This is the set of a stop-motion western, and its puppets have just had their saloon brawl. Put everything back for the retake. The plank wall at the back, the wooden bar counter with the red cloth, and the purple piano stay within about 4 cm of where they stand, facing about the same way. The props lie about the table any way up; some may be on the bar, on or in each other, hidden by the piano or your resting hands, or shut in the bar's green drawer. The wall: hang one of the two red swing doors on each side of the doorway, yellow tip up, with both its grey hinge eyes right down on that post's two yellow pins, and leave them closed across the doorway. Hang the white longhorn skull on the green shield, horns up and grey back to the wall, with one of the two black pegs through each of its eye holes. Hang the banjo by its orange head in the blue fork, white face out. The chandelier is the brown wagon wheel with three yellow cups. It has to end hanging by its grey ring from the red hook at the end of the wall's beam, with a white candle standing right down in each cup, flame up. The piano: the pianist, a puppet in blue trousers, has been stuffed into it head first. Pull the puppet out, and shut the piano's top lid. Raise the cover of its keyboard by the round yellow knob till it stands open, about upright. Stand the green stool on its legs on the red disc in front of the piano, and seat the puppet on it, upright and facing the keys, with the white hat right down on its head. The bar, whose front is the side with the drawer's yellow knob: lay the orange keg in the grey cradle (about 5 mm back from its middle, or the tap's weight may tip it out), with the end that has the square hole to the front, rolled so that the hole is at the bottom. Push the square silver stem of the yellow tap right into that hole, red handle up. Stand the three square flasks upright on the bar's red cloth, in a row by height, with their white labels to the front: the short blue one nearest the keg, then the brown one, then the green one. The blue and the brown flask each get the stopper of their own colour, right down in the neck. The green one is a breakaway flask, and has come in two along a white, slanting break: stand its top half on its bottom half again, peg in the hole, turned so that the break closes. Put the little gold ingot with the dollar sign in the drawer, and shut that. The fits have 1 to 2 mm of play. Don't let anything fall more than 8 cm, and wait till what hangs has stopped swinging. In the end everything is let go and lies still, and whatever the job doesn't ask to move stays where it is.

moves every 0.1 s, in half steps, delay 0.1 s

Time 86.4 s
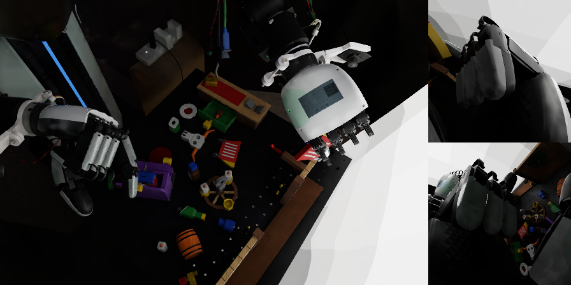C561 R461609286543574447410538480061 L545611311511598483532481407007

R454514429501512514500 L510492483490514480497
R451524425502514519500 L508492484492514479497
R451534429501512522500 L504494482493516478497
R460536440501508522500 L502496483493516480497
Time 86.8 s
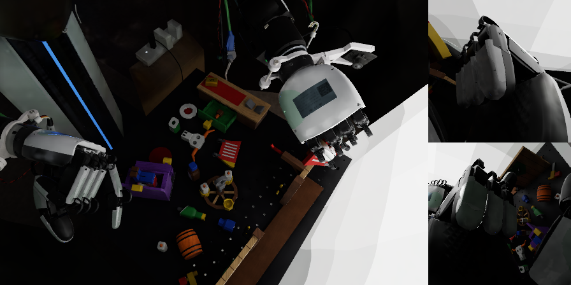C561 R455613276533578448406530485061 L546609308522595477521472406007

R474520462500506513500 L496498481493520478497
R488506481499504506500 L493498480494522475497
R495500494 L486502478494526472497
L482506479495528474497
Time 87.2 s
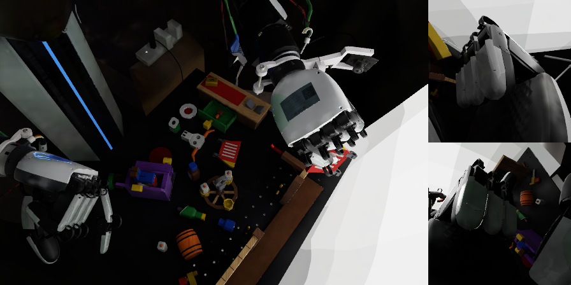C561 R451617270526581447403523488061 L546607304534589468502466406007

L473514481496530475497
L470516483499530476497
L464524485500532477497
L459528486500532477497
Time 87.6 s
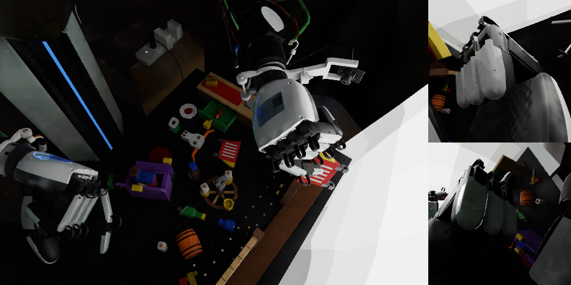C561 R451617270525581447403523488061 L540609300542581459477466409007

L456534488502532479497
L454538492504534482497
L452544493507534482497
L451550495507534482497
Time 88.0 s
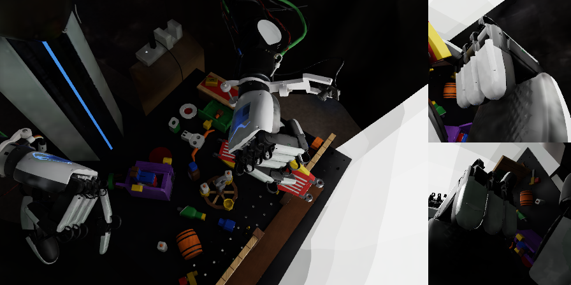C561 R451616270525581447403523489061 L532615298543575450452472417007

L445556497508536484497
L442560496509536486497
L462538496505522494497
L465540497506522495497
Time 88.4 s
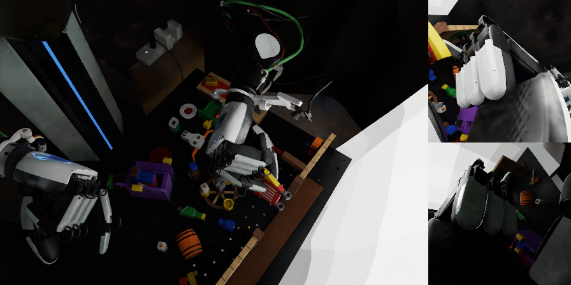C561 R451616270525581447403523489061 L522625298540573445432483428007

L460550500508528491497
L464544499507522492497
L466546498508520494497
L468544497508520494497
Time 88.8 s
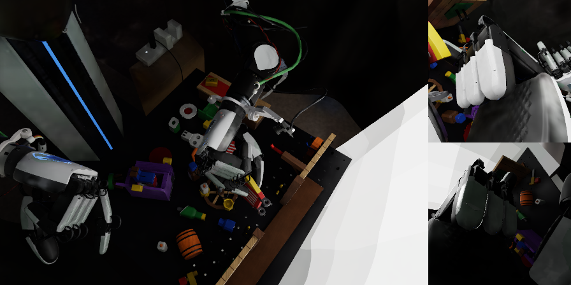C561 R451616270525581447403523489061 L516634299535574443421491440007

L470542497506518495497
L476534498506514498497
L483528490505510496497
L491522484503506498497
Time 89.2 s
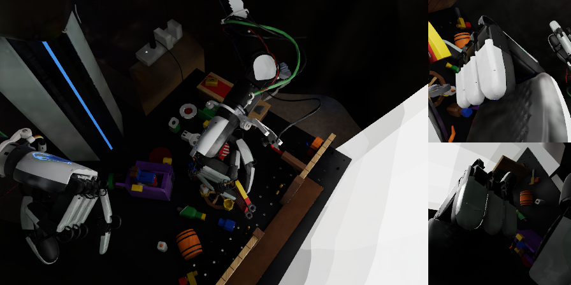C561 R451616270525581447403523489061 L512639299532575443415496447007

L492520483503506498497
L492518486503506498497
L490516487
L492516489502504499497
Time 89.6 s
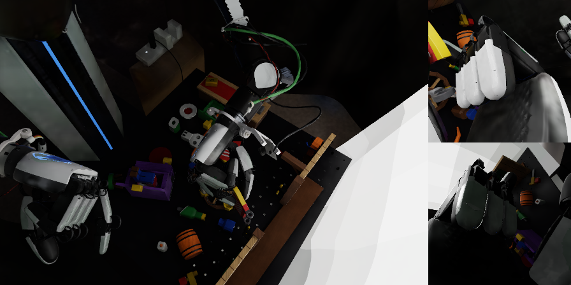C561 R451616270525581447403523489061 L512643297532576443414498449007

L492516489
L494512489502504499497
L494508492
L494504495
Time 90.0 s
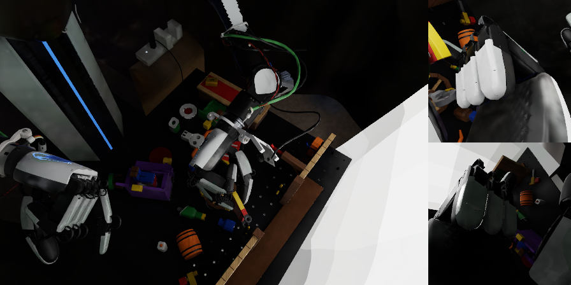C561 R451616270525581447403523489061 L512645296532576444413500451007

L495502496
L496500498
L496502498
L496500498
L498500497
L498500497
L496500498
L496500498
L496502498
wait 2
L500498493501498502497
L500498487503496500497
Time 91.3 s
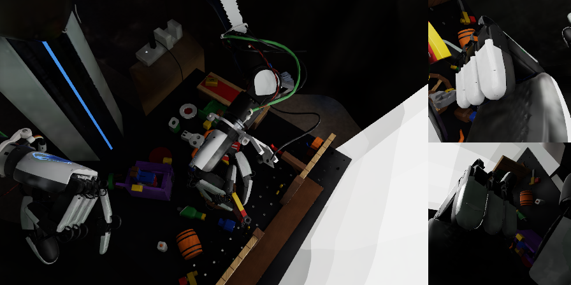C561 R451616270525581447403523489061 L512645296531577444413500451007

L502496486
L501494484502496499497
L502494483
L501494484
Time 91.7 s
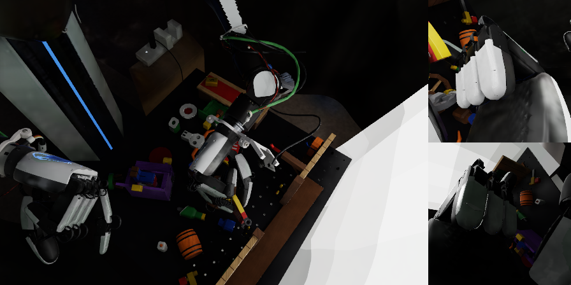C561 R451616270525581447403523489061 L512646295531579447414500450007

L500496487
L498496494
L499496496
L500496497
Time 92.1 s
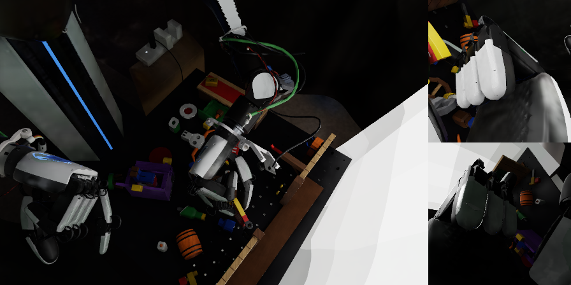C561 R451616270525581447403523489061 L512646293533578447414501448007

L500496497
L499496496
L499496496
L500496497
L500496497
L500496497
L500496497
L499496496
L498498497
L499498498
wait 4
L497504500
L494508499500502500497
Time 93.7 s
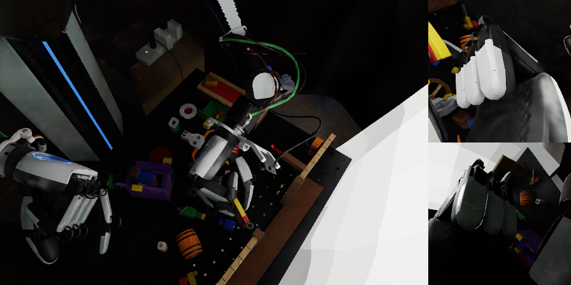C561 R451616270525581447403523489061 L512645293533578447414501448007

L496514501
L496516501500502500497
L498518501
L498518501
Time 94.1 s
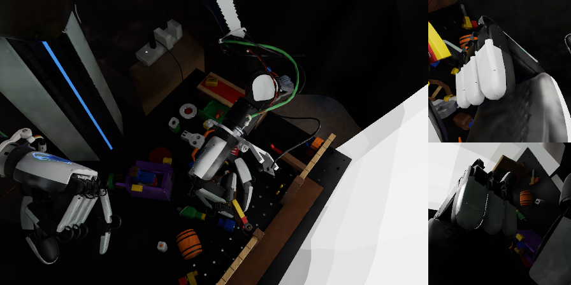C561 R451616270525581447403523489061 L512646293533577445414501449007

L498518501
L496520501
L496518501
L496518501
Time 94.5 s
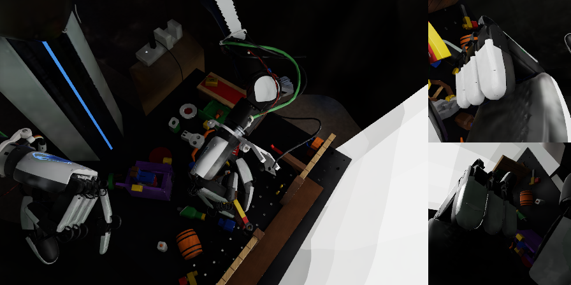C561 R451616270525581447403523489061 L512646293532576444413500450007

L493518500
L493518500
L493518500
L496518501
L494518499
L494516499
L494516502
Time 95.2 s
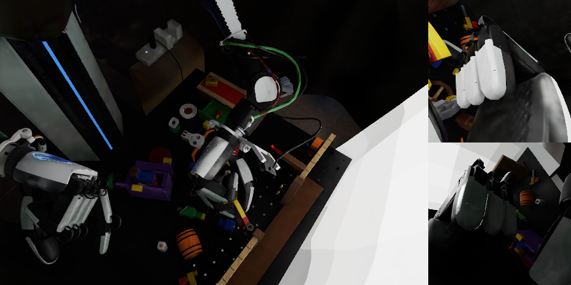C561 R451616270525581447403523489061 L512646293532576444413500450007

L494516502
L494516502
L496516501
L496516501
L497506502
L498496501
L498488501
L498478501
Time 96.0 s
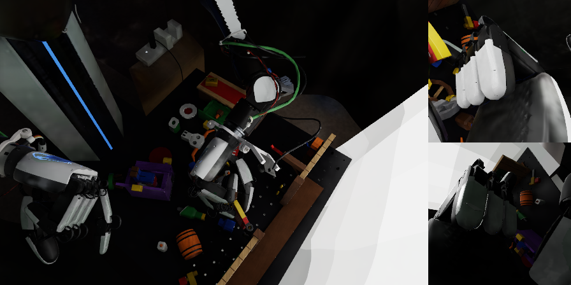C561 R451616270525581447403523489061 L512647293533577446414501449007

L500478500
L500484500
L502492503
L502494503
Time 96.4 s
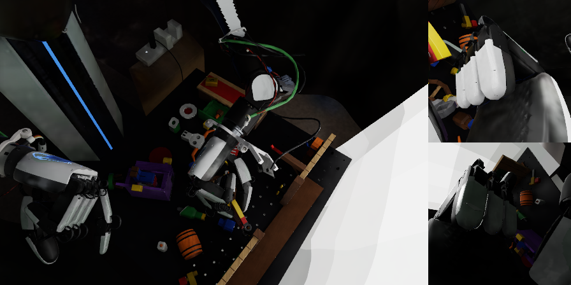C561 R451616270525581447403523489061 L511646293533578446413502450007

L504494502
L505494504
L505494504
L507494502
L504494502
L504494502
L504494502
L504494502
L504494502
L504494502
L504496502
L503496500
L503496500
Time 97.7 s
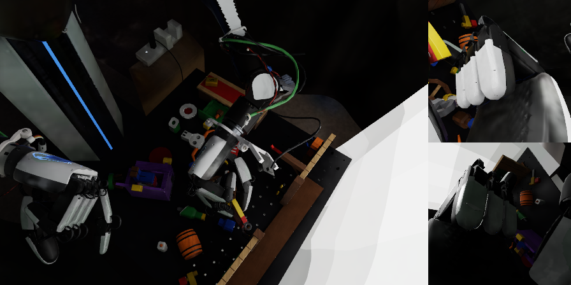C561 R451616270525581447403523489061 L511645293533578446413502450007

L503496500
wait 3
R521496492498490507500 L496498511
R542494486497482512500 L492498523500500497497
R552502479499478518500 L493500520
R553514480500476523500 L500502513
R551524484499474526500 L505502506
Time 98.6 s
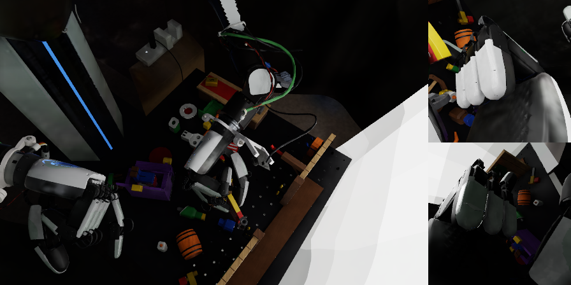C561 R457617267522583448403512477061 L510644295533577446413502450007

R550524487499472526500 L504502502
R547526489502472526500
R546526488501474527500
R546526488499472526500
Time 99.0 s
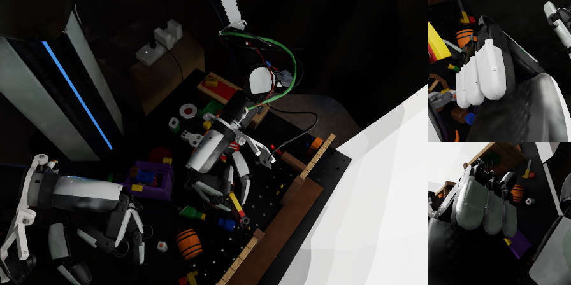C561 R464622264516586451409494460061 L510644295533577446413502450007

R548526491499472526500
R546528491502472526500
R546528491502472526500
R544528492503474528500
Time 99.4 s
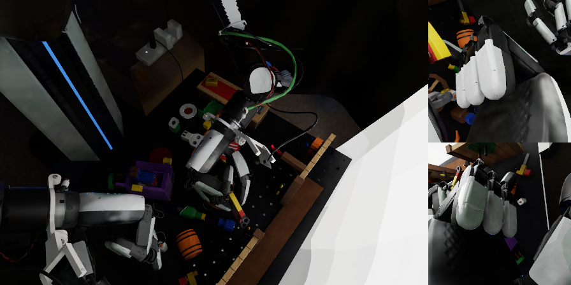C561 R471627261509587452420478444061 L511644295533577446413502450007

R545530493503474528500
R546530495506474528500
R540532497505478526500
R534524499504484519500
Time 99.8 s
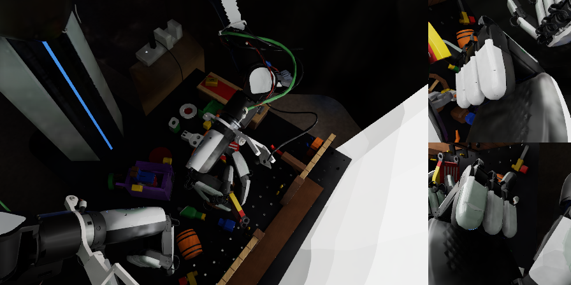C561 R477633259500589455436466431061 L511644295533577446413502450007

R527522502504490515500
R520520503502492513500
R516520501501494512500
R514518502503494510500
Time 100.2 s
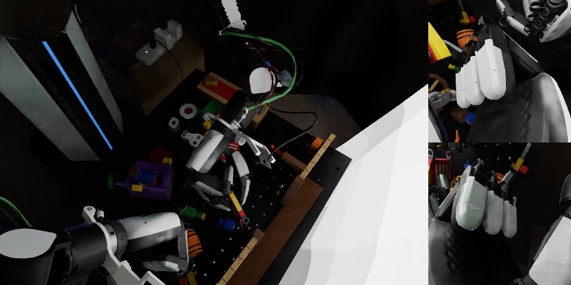C561 R481637258494590457445461426061 L510644295533577446413502450007

R513516500502496509500
R510516500502496509500
R510516500502496509500
R508512501500496507500
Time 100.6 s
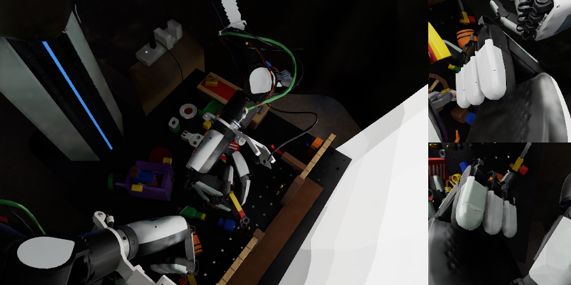C561 R483640258491590458448459425061 L511644295533577446413502450007

R507506502
R505502504
hold
hold
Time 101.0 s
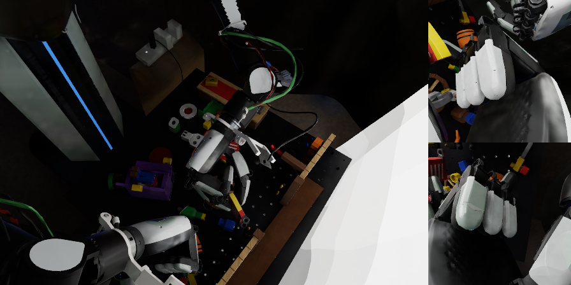C561 R484641258490590458450459424061 L511644295533577446413502450007

hold
L502500496501502502497
L502500489
L502500489
L498502487502502503497
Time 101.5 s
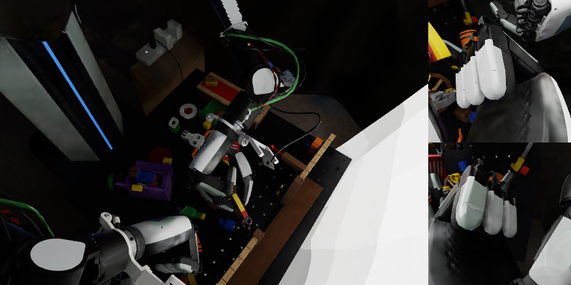C561 R484641258489590458450459424061 L512645295533578446413503450007

L498500484
L499498486
L496496491
L494496495
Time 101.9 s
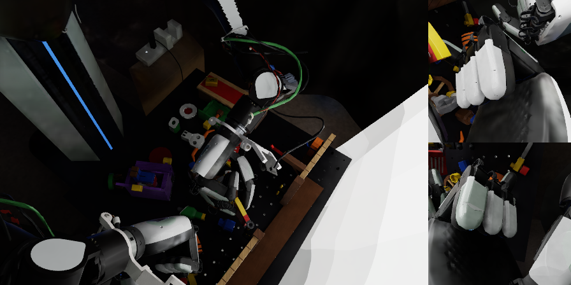C561 R484641258489590458450459424061 L513646294532579447413502450007

L495496496
L496496498
L496496498
L496496498
L498496497
L498496497
L498496497
L496496498
L496496498
L498496497
L498496497
L496496498
L496492495500502500497
L495490494499504498497
L495490494
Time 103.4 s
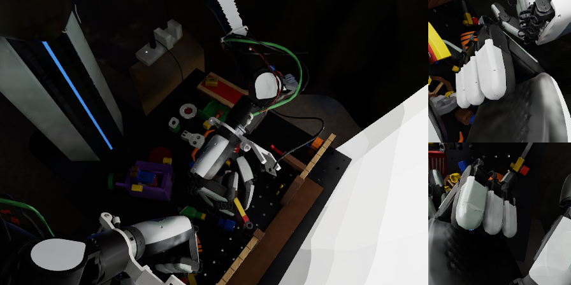C561 R484641258489590458450458424061 L512646294532579447413503451007

L496494495
L496496495
L498496497
L495494496
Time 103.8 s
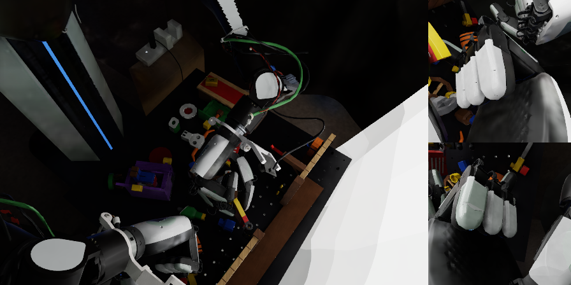C561 R484641258489590458450458424061 L512645293532578447412503452007

L496494498
L498494497
L498496497
L498496497
L499496498
L498496497
L498496497
L498496497
L498496497
L498496497
L499496498
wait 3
L500502500
L502504503500500497497
L501504502
L501504502
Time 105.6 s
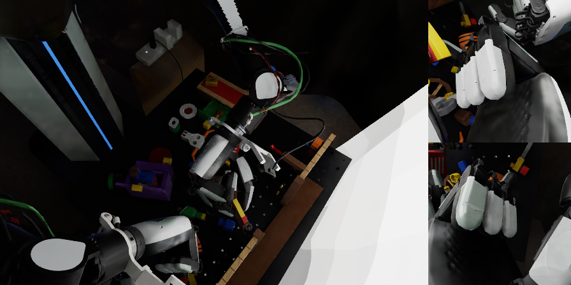C561 R484641258489590458450458424061 L512645293532578446412503452007

hold
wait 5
L500500503
L498500504500502503497
L498502504
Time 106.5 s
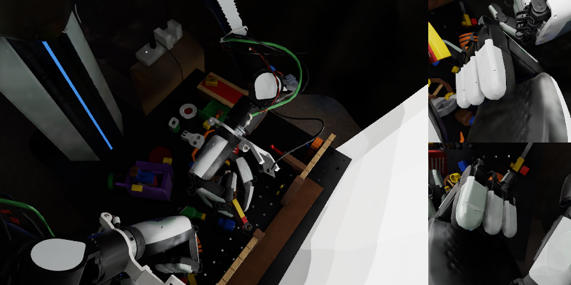C561 R484641258489590458450458424061 L512645293532578446412503453007

L501508502
L503512500
L500514500
L497510500
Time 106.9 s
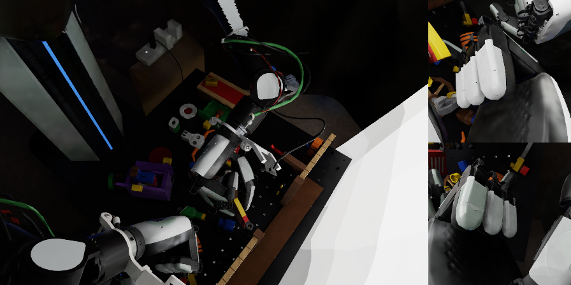C561 R484641258489590458450458424062 L512646293532578446412503452007

L494506499
hold
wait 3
L500504500500498500497
L500506497
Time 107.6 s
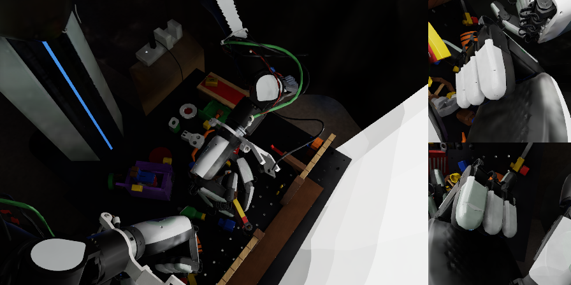C561 R484641258489590458450458424062 L512646293532578446412503452007

L497508500
L497510500
L496512501
L496512501
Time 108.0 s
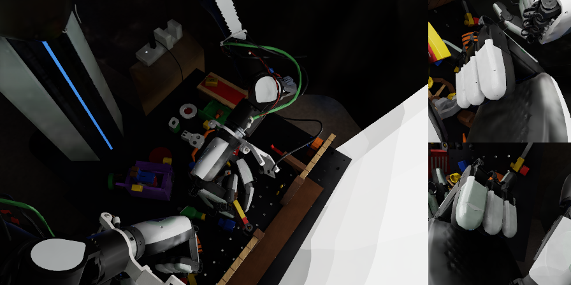C561 R484641258489590458450458424062 L512648293532578446413503452007

L497506500
L496504498
L496502498
L496500501
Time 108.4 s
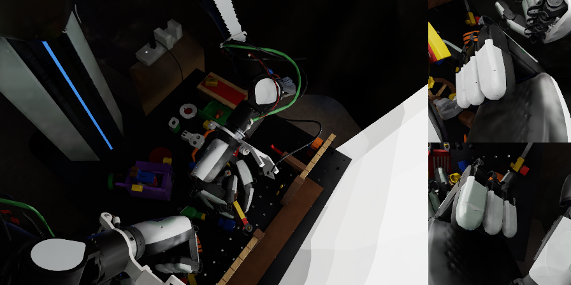C561 R484641258489590458450458424062 L512649293532578446413503452007

L496500501
hold
L497500500500500500515
L497500500500500500515
L497500500500502500511
L498500501500502500507
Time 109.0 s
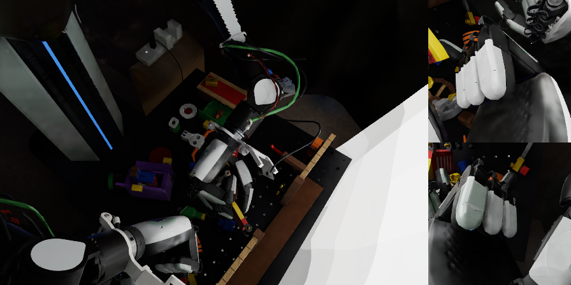C561 R484641258489590458450458424062 L512649293532578446412503452011

L500500500500500500505
L503500500500500500505
hold
hold
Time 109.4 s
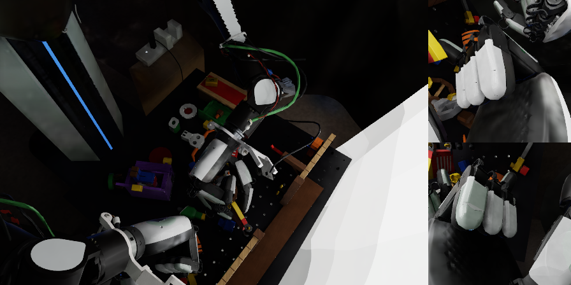C561 R484641258489590458450458424062 L512649293532578446412503452012

hold
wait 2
R479466506507508500500 L498480507
R461432512512516499500 L497460512502498499500
R444416519516522495500 L493438520497498500500
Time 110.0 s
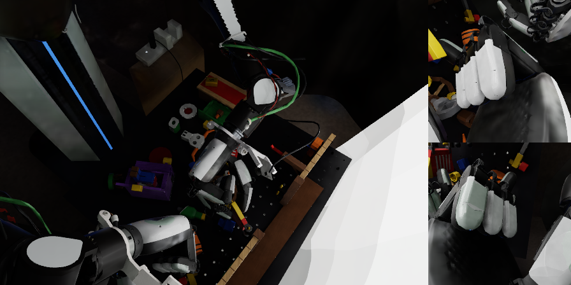C561 R481638259486591461448459425062 L511648294532579447412503453012

R434420519520524493500 L498424524491496502500
R430434517518522494500 L502436536496486508500
R434446515515522494500 L505452544500476513500
R447460513512516493500 L507464540500478510500
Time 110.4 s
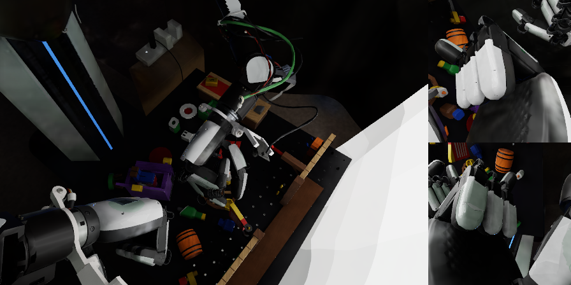C561 R470624264482595475435469430062 L508637297531579447415499448012

R446464515514516495500 L508474537502476509507
R440464517515520496500 L508480534504472512507
R452470513512516496500 L506484528503478510507
R452486516514516495500 L506486528501478512509
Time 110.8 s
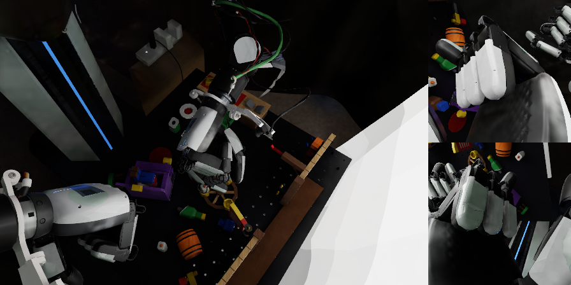C561 R460617267481597486427477436062 L508634303532583454424494435015

R442496519516522495500 L506490531504470515508
R457502513512514496500 L504492532506466518509
R480502503503504498500 L503492530506466518508
R492502499 L505494529505466516509
